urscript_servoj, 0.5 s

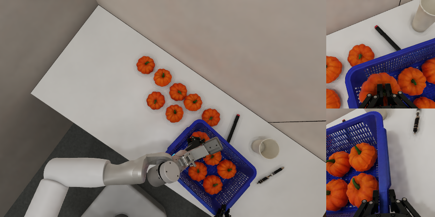R joints -4 23 -1 -122 65 45 -32, 463 -223 92, 78 19 -59, -6 -92 -38, 17. L joints -72 24 66 -80 -101 47 45, 615 29 165, 61 -26 -75, -36 -93 4, 5. Camera 566 191 1012, 6 5 -100, 63 -78 0
servoj([-0.0740, 0.3984, -0.0261, -2.1266, 1.1334, 0.7850, -0.5664]) # right
rq_move(195) # right
servoj([-1.2557, 0.4185, 1.1468, -1.3962, -1.7587, 0.8154, 0.7867]) # left
rq_move(236) # left

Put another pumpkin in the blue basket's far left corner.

rq_move(255) # right
servoj([-1.2037, 0.3930, 1.2176, -1.3125, -1.6329, 0.7496, 0.6260]) # left
rq_move(255) # left
